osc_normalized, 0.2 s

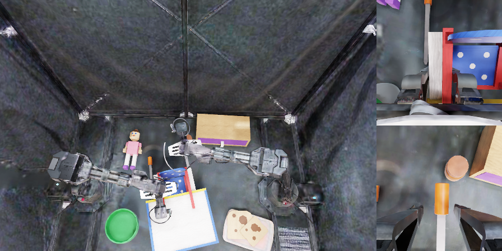R 181 8 137, 35 11 -93, 25 -97 -2, 41. L -12 115 123, 15 6 -99, 23 -97 -3, 28. Camera -231 -23 1260, 43 1 -90, 2 -100 0

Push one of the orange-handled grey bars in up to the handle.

[0.085, 0.022, -0.038, 0.106, 0.264, 0.051, -0.30, 0.000, 0.000, 0.000, 0.000, 0.000, 0.000, 1.00]
